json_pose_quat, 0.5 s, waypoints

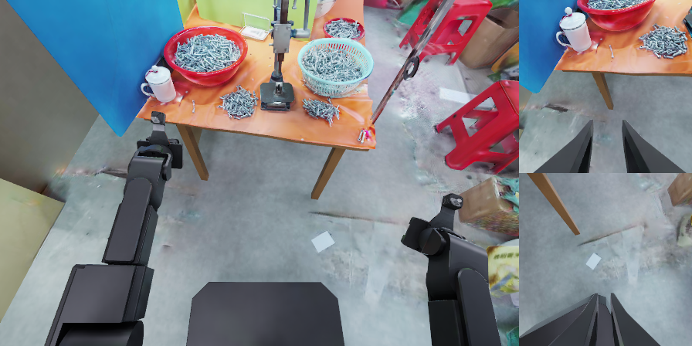R 378 -364 107, 48 -24 -84, -44 -90 0, 12. L 605 273 165, 84 11 -53, 1 -98 -18, 28. Base. Camera 217 24 674, 50 0 -87, 0 -100 0
{"right": {"position": [0.378, -0.364, 0.107], "rotation": [0.063, 0.935, -0.217, 0.273], "gripper": 0.012}, "left": {"position": [0.605, 0.273, 0.165], "rotation": [0.082, -0.874, 0.036, -0.477], "gripper": 0.028}, "base": [0.000, 0.000, 0.000]}

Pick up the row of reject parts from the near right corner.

{"left": {"rotation": [0.081, -0.874, 0.035, -0.477], "gripper": 0.029}, "base": [0.025, 0.002, 0.000]}
